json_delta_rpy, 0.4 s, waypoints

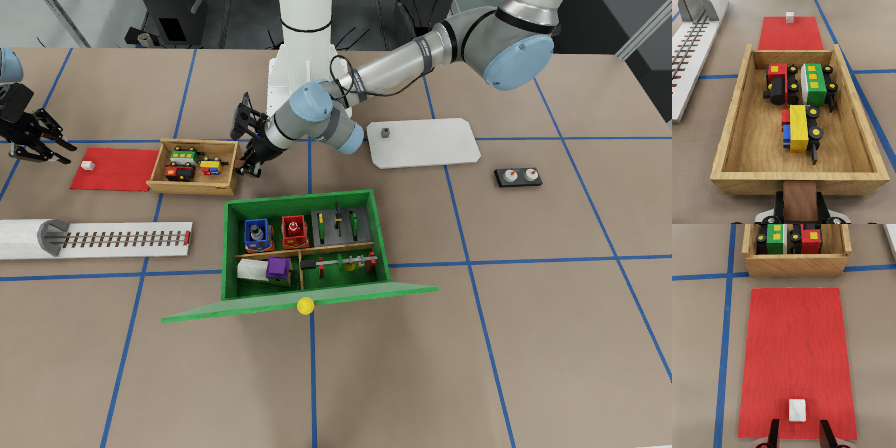R 291 -620 63, 2 34 -94, 100 -7 0, 38. L 321 -185 37, -5 -64 -76, -100 7 0, 27. Camera 804 7 707, -41 7 -91, 6 100 5

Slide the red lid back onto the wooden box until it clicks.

{"right": {"position": {"x": 0.4, "y": 15.0, "z": -42.9}, "rotation": {"roll": -0.1, "pitch": 0.1, "yaw": 0.0}, "grip": 0.44}, "left": {"position": {"x": -0.1, "y": 0.0, "z": -0.1}, "rotation": {"roll": 0.1, "pitch": 0.0, "yaw": 0.1}, "grip": 0.00}}
